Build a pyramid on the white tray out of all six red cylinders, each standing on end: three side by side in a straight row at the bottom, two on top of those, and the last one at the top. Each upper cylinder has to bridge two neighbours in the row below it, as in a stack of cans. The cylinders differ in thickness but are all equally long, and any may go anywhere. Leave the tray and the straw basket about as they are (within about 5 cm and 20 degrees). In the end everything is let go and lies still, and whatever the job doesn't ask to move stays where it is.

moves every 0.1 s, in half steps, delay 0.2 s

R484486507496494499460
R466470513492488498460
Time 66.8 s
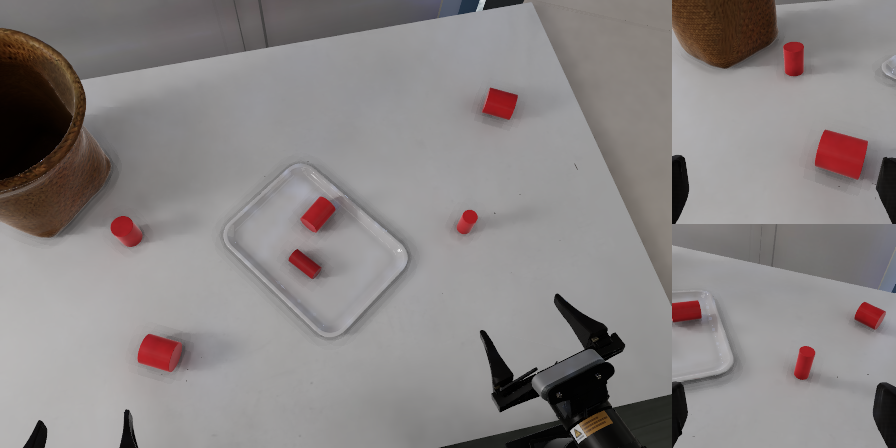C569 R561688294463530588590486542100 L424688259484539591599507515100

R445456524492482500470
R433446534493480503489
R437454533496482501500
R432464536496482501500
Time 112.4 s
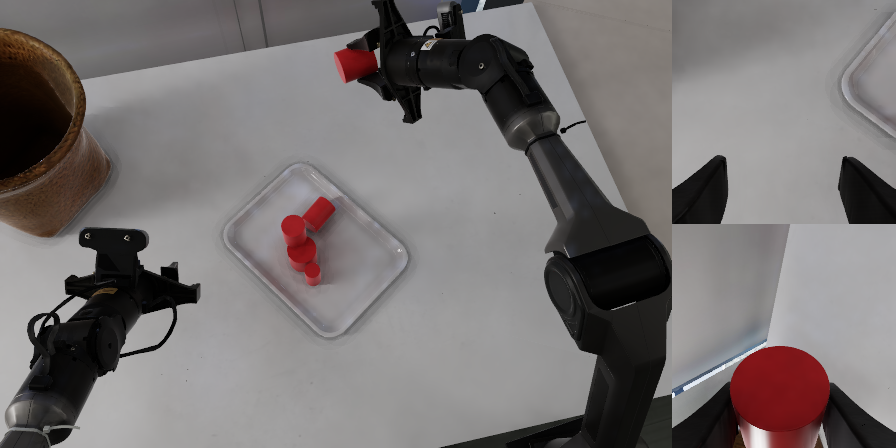C569 R505674378439561550531577444044 L437693311503578563600501494060

R437460461533484499490 L497486503505498497500
R438462457533486497490 L497488503
R439462453536486496490 L499492504
R445466453534488495490 L500496502
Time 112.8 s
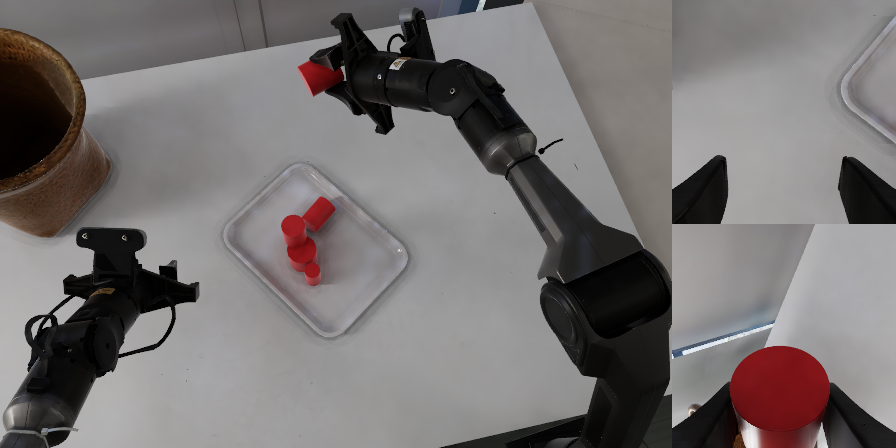C569 R492669369433554551539584462044 L437692311503577564600500495060

R448470449534488494490
R451474444537490492490
R460478450534492494490
R465484445535492490490
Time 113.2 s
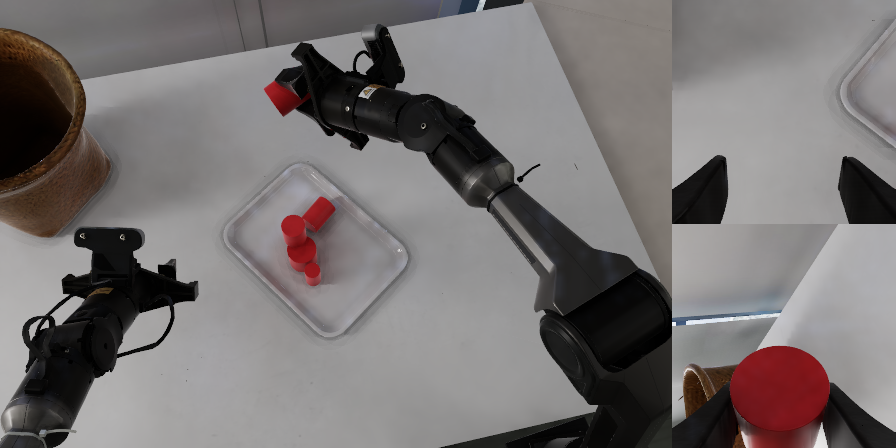C569 R482667359430548553546587481044 L437691311504576564600500495060

R469490439536494486490
R478490452531496489490
R483498447532496485490
R487506440536496479490
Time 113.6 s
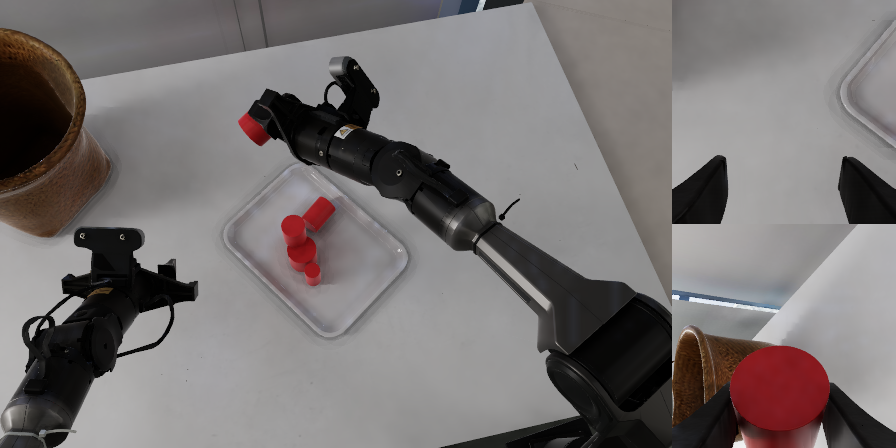C569 R475668348430544556553585500044 L437691311504576564600500495060

R498504456529500482490
R503512453529500480490
R508520446532500477490
R512514464527502482490
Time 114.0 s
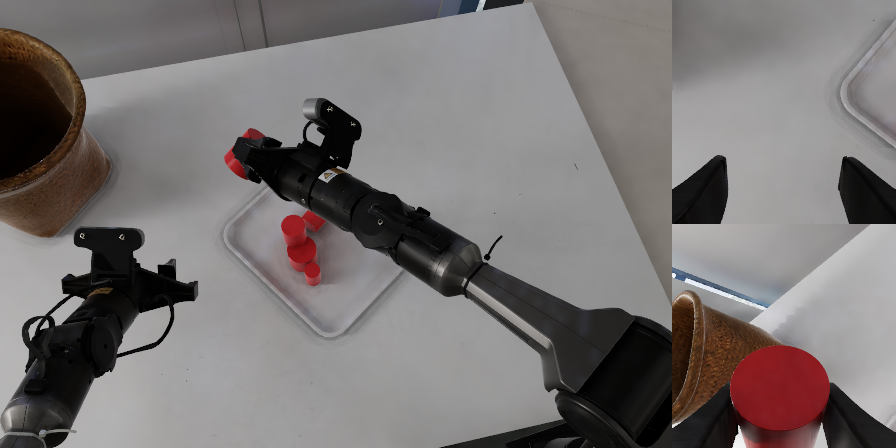C569 R473670340432543559560579512044 L437691311504576564600500495060

R515518462528500478490
R520522457531498472490
R531532454535500465490
R536538453533502463490
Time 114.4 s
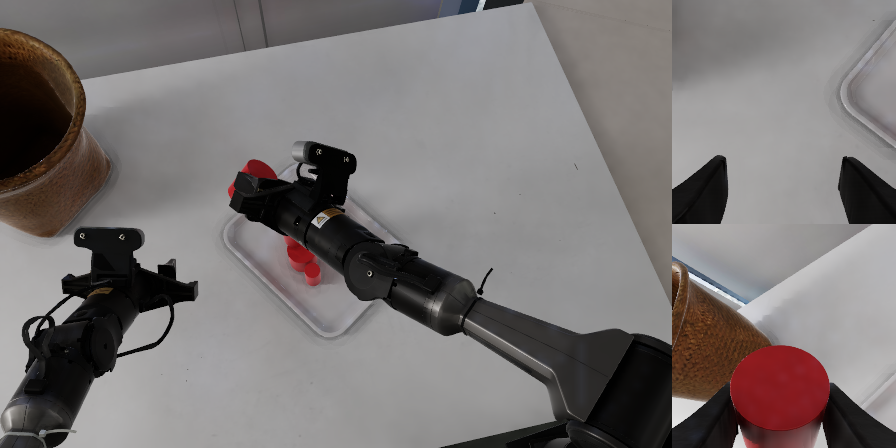C569 R475676331437543564571566525044 L437691311504576564600500495060

R540540458534502461490
R545542465532502460490
R550542470532502460490
R551544475532502458490
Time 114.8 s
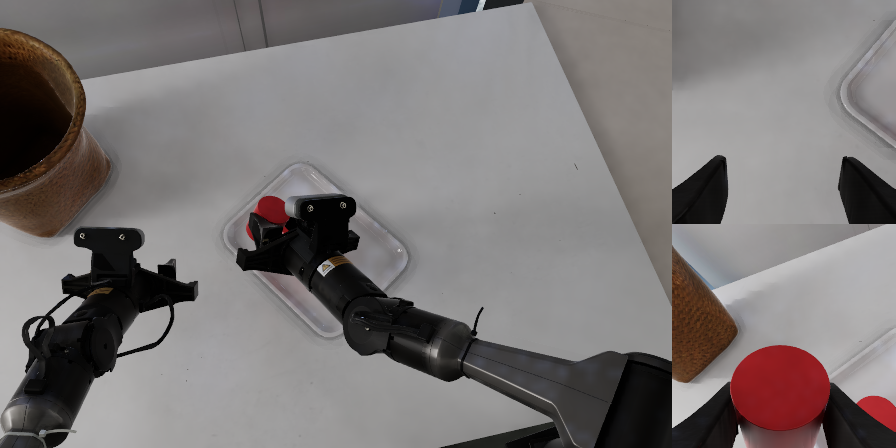C569 R480684323444545569581547535044 L437691311504576564600500495060

R550548481532504458490
R546548488529504462490
R536538496521504470490
R526536504515504479490
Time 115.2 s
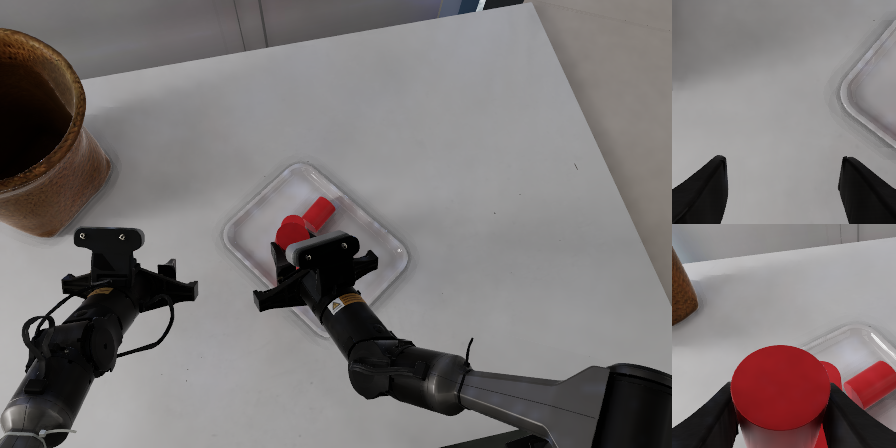C569 R487692318453545576588521542044 L437691311504576564600500495060

R517534508512502484490
R514536509509502488490
R510530509509502490490
R508522508510502492490
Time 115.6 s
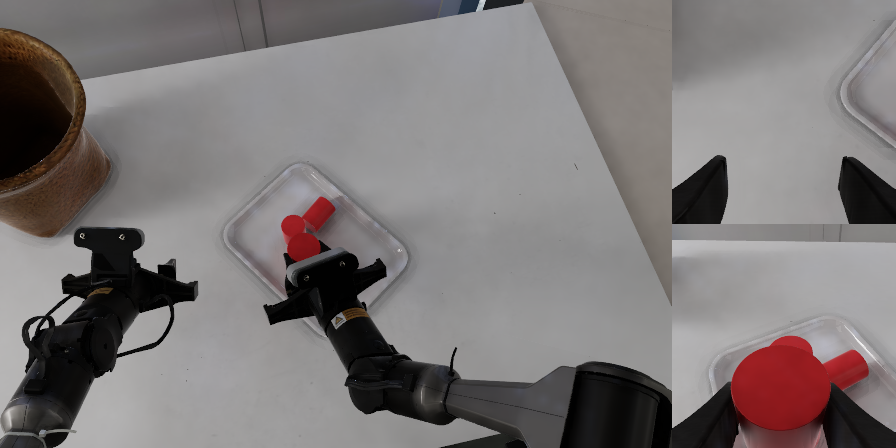C569 R491699317459546579590508542044 L437691311504576564600500495060

R506516508510502494490
R506514508508502494490
R507514506508500494490
R507514506508500494490
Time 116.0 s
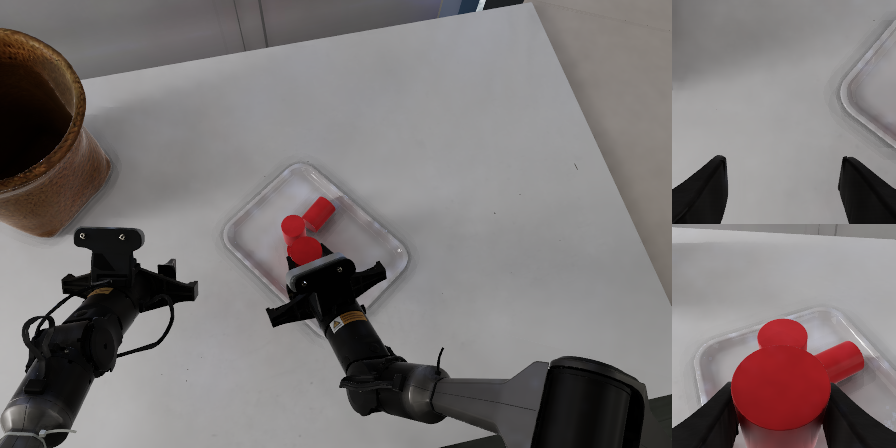C569 R491703318461546580591503542044 L437691311504576564600500495060

R507510506507500495490
R507504506507502495490
R507500506507502497490
R505498505507502497490
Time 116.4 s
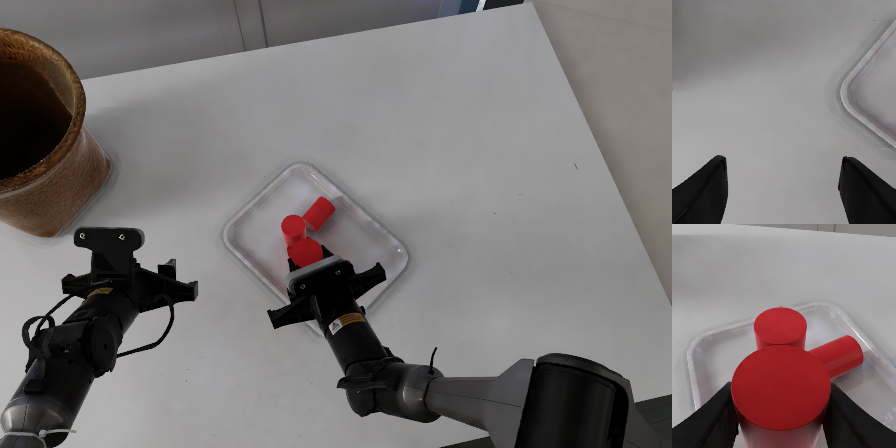C569 R492706318462546580590501543044 L437691311504576564600500495060

R507496506
R505496505
R505496503
R504498501
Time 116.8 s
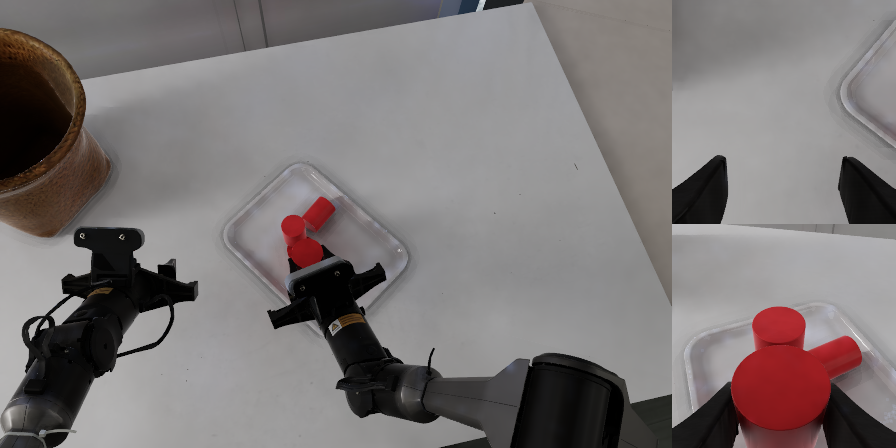C569 R492706319462545581591500542044 L437691311504576564600500495060

R502502500
hold
hold
hold
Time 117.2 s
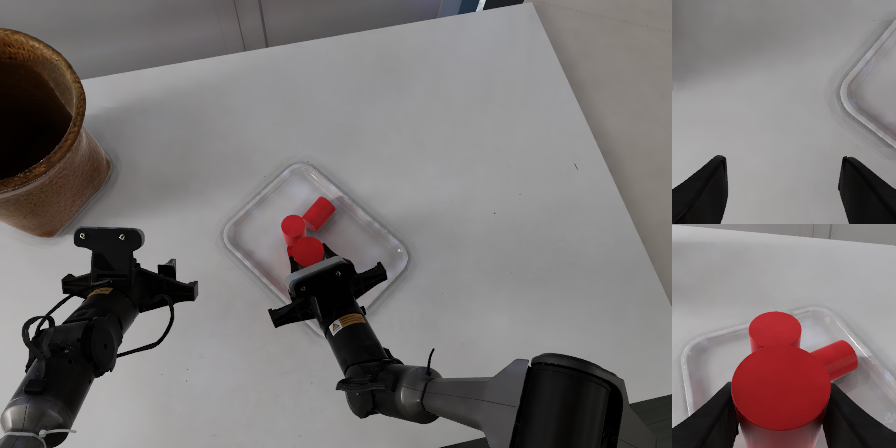C569 R492705319463544582591499542044 L437691311504576564600500495060

hold
R499504504
R497508505
R496510507
R494508509
R494508509
R493504511
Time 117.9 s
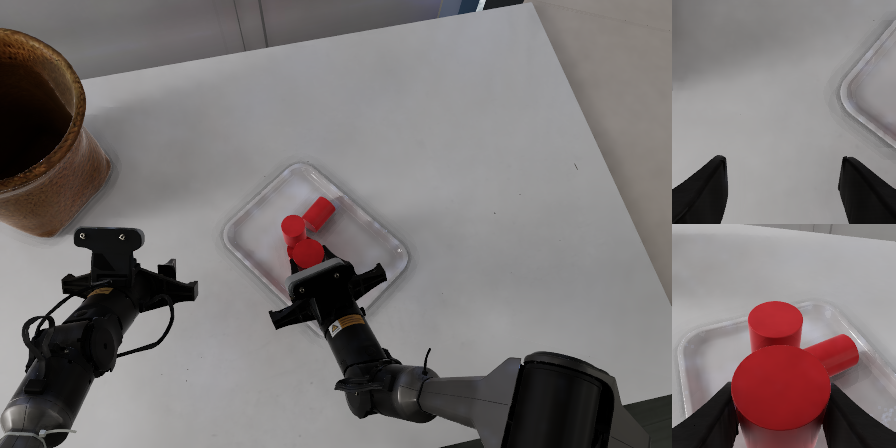C569 R492707319463545582591497542044 L437691311504576564600500495060

R493500511
R496498509
R496498507
R497498505
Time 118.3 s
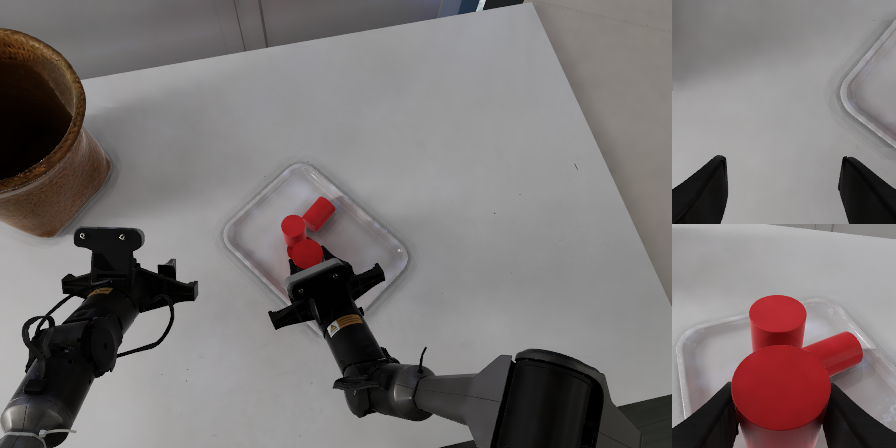C569 R492709319463544582590497543044 L437691311504576564600500495060

R497498505
R497498505
R499498506
R499498504
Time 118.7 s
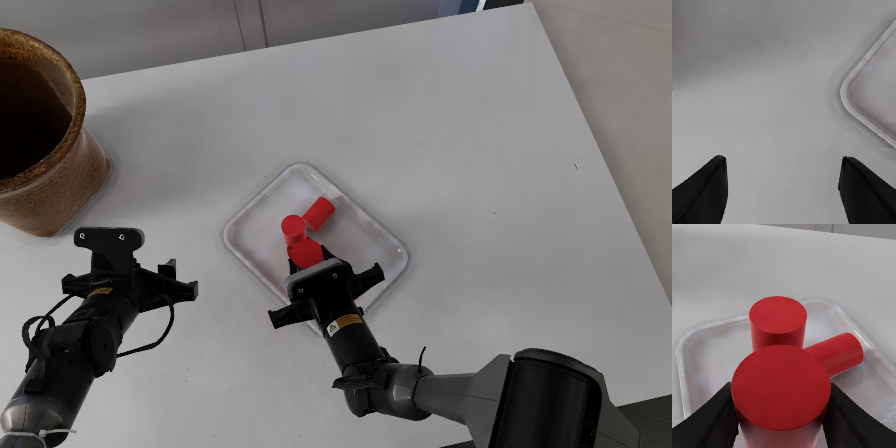C569 R492709320463544582591498542044 L437691311504576564600500495060

hold
hold
hold
hold
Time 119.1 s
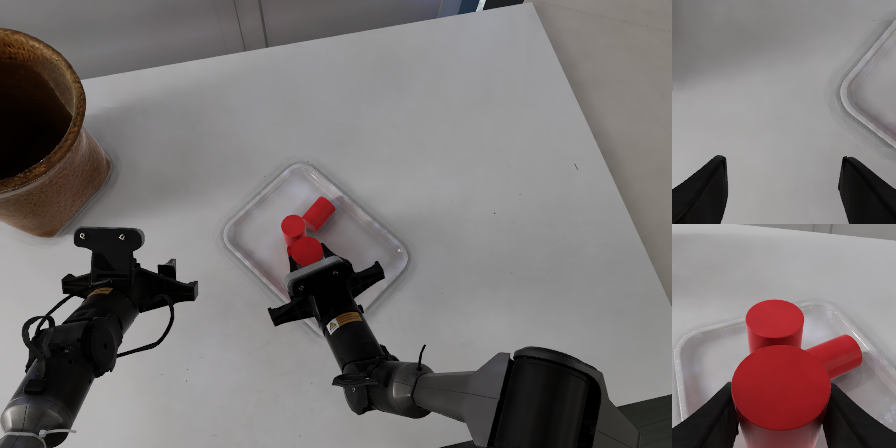C569 R492709320463544582591498542044 L437691311504576564600500495060

R498500500500498502527
R498500500500498502527
R500500498500500500522
hold
hold
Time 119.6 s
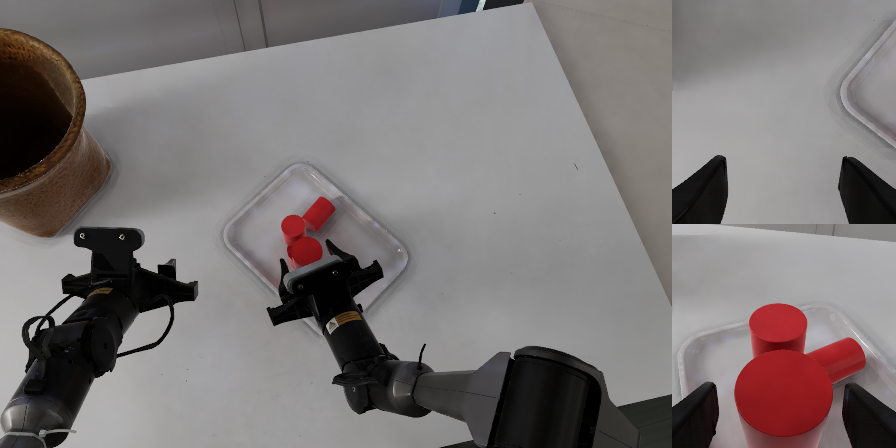C569 R491708320462543582590499543068 L437691311504576564600500495060

hold
hold
R507478489
R511454480
R508422465497496505484
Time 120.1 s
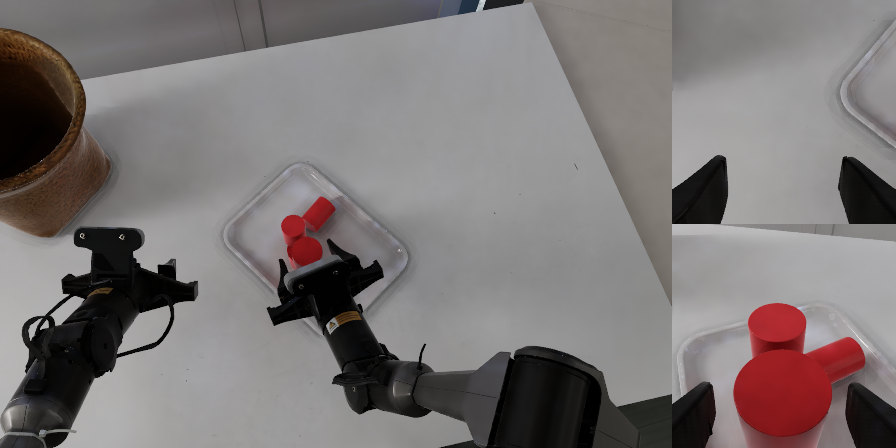C569 R492708320463543582591499542070 L437691311504576564600500495060

R504402454493492511484
R484404453487488522493
R467414455479484528500
R451426462476482533500
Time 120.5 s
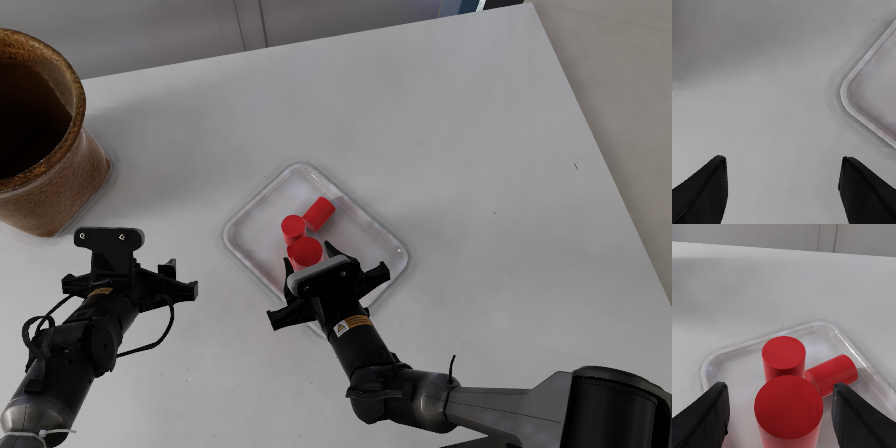C569 R492695316459543581590504543055 L437691311504576564600500495060

R440428468475480535500
R434430473475480537500
R435430479473480537500
R435428481473480537500
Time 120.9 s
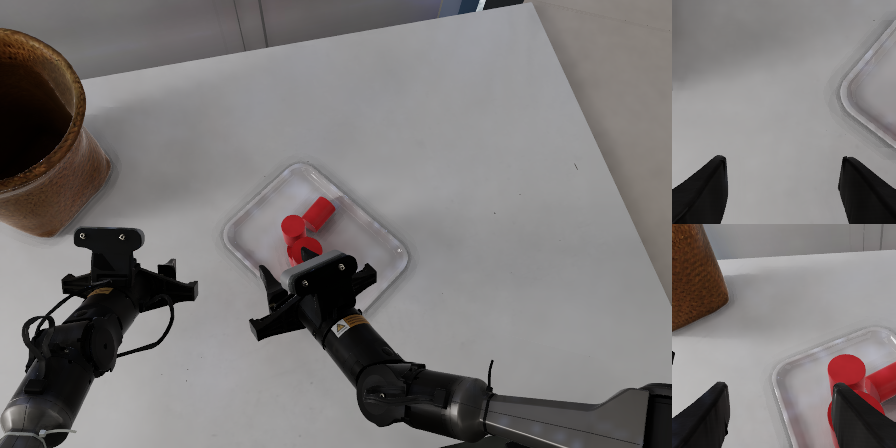C569 R482682308442544569581529550055 L437691311504576564600500495060

R434426483473478535500
R436426483472476533500
R440430486470476530500
R445436489467476525500
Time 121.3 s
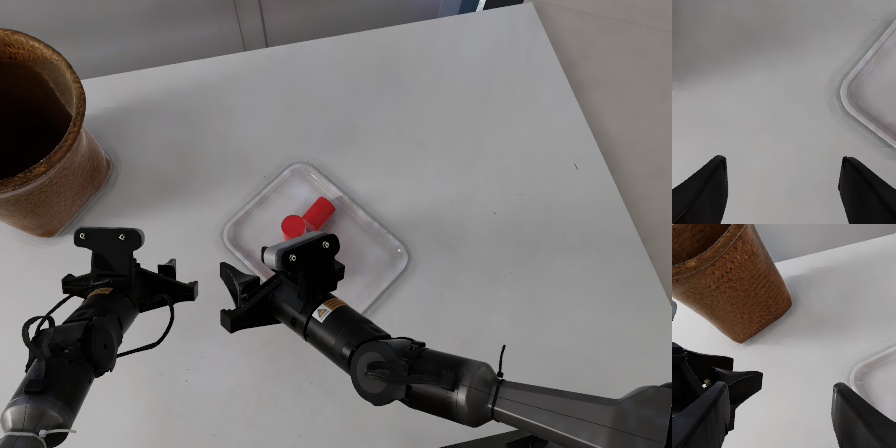C569 R471672305429541557570551551055 L437691311504576564600500495060

R448444492464476521500
R459462499460476511500
R466474505459478507500
R482492516455484500500
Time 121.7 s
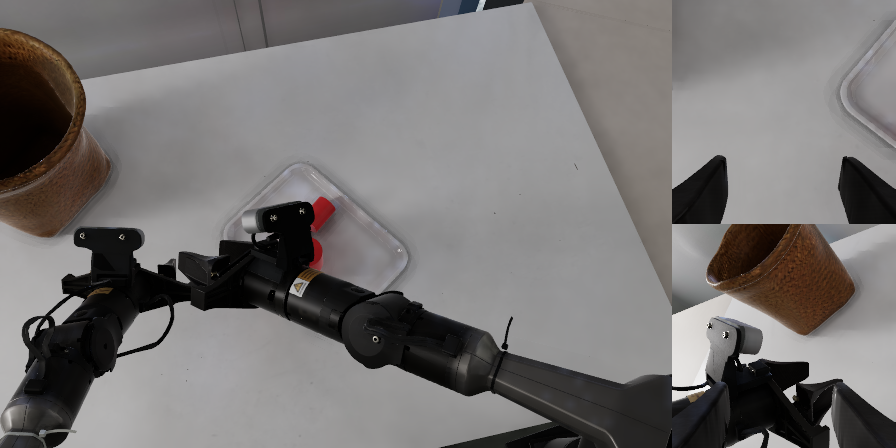C569 R462661304417539540555570547055 L437691311504576564600500495060

R493506523453490491500
R511524533455496483500
R522536540456500478500
R532546546459506474500
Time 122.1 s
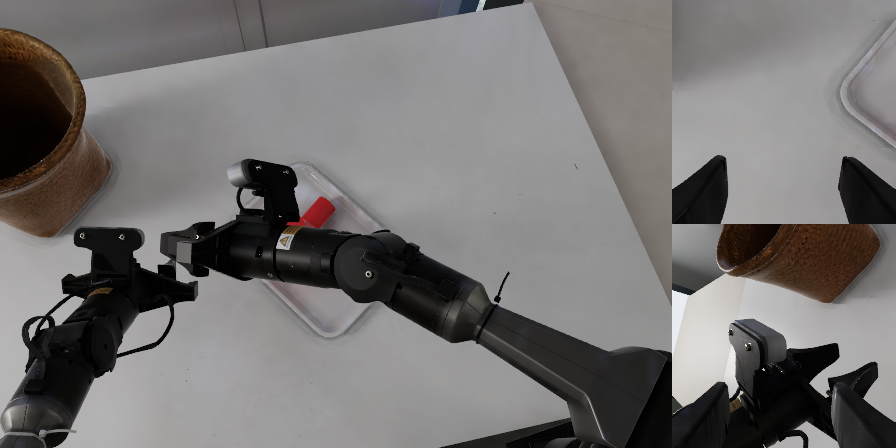C569 R458659306414547521551581529055 L437691311504576564600500495060

R540550550462510471500
R547556554464514469500
R551558555466518470500
R539542538478514479500
